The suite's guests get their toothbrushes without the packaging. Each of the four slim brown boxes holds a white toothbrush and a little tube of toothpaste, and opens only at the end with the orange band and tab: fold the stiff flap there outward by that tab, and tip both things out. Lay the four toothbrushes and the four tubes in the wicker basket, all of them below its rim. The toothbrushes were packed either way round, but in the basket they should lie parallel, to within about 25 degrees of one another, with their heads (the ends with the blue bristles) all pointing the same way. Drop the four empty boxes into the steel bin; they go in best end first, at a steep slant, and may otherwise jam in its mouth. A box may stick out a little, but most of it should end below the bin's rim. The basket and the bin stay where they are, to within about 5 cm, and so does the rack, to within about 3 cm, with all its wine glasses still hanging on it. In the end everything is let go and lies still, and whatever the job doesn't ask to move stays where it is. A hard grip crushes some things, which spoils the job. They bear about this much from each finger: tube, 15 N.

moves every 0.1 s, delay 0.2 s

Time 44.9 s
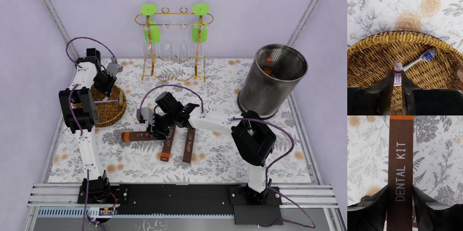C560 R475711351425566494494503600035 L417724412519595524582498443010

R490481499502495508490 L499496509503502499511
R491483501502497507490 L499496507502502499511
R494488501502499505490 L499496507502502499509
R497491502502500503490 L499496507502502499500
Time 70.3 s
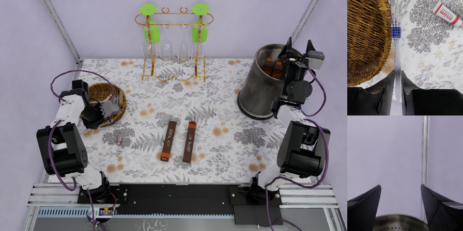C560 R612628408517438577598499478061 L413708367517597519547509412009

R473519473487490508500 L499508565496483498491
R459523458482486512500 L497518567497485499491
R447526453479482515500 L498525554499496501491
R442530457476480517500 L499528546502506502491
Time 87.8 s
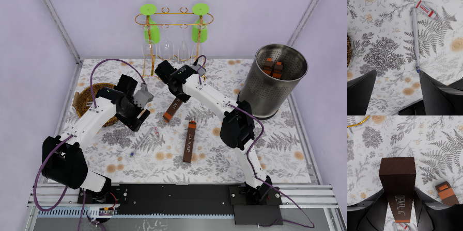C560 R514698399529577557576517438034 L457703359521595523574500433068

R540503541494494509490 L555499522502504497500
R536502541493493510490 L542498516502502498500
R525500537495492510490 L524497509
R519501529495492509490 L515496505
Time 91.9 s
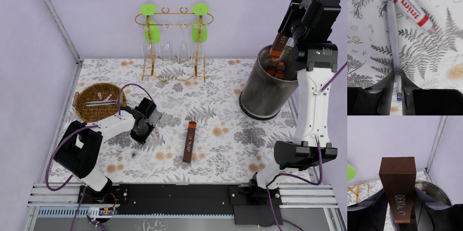C560 R600611407523517596597501477034 L463729350511598516584499446010

R500519497 L497502500500500501491
R501499497506499499490 L497502499
R501487495508499499490 L498502499
R501477494510499499490 L498502499
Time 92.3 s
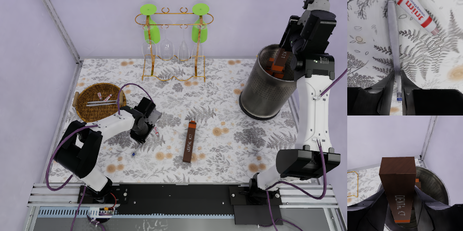C560 R600626406522526594597499477034 L463729350511598516585499447010

R501476494510499499490 L498502499
R501478494509499499490 L498502499
R501481494507499499490 L498502499
R500485495506500499490 L498502499
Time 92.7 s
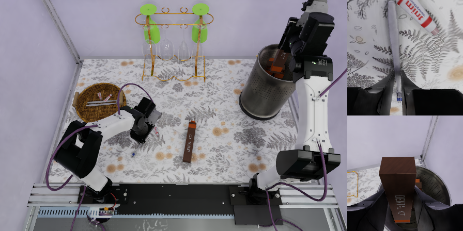C560 R600624406522523595598499478034 L463729350511598516585499447010

R501490496504500500490 L498502499
R502497499 L498502499
R502503501 L498502499
R501505502 L498502499
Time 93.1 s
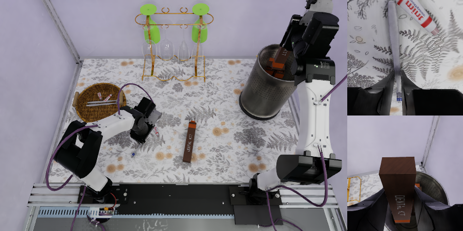C560 R600619405521517596598499479034 L463729350511598516585499447010

R500506502 L498502499
R500504502 L498502499
R500504502 L498502499
R500504502 L498502499
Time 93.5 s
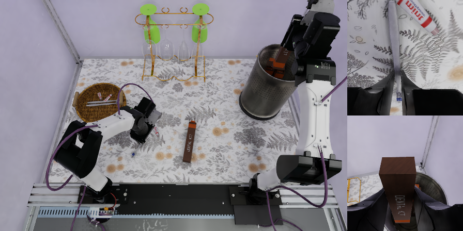C560 R600619405521517596598499478034 L463729350511598516585499447010

R500504502 L498502499
R500504502 L498502499
R500504502 L498502499
R500504502 L498502499
R500504501 L498502499
R500503501 L498502499
L498502499
L498502499
L498502499
L498502499
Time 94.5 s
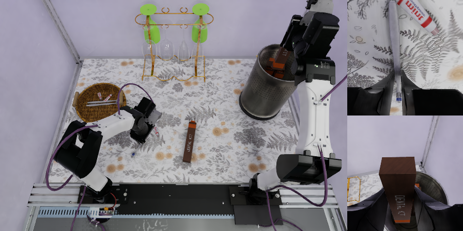C560 R600620405521518596598499478034 L463729350511598516585499447010

L498502499
L498502499
R500498500501500500528 L495494501
R500498500501500500528 L492486504
R500498500501500500524 L476467510500489500491
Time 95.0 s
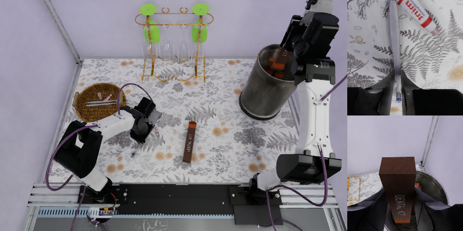C560 R600620405521518596598499478038 L463729350511598516585499447010

L464448514500479499491
L449441515501459497491
L440442512502444496491
R495504496500500500500 L434452513501432495491
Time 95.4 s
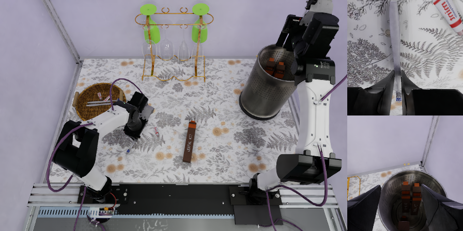C560 R600620405521518596598499478061 L454724355507598517591501460010

R489510493499500501500 L435459519501427495491
R475527482496500502500 L443464538502429494491
R462536471495500504500 L450468554503432494491
R451542460495500505500 L456473564503436494491
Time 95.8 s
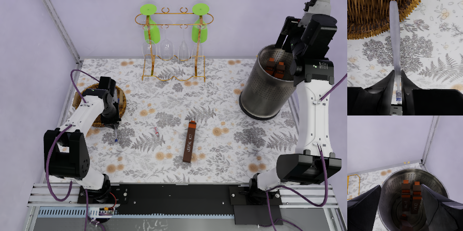C560 R598626405520523595598499479061 L430709365493597523594498533010

R449542456496502506500 L458475566504438495491
R452545457495504506500 L468488554504447496491
R454550459494505506500 L477502542504455496491
R456555461493506506500 L491521523501464497491
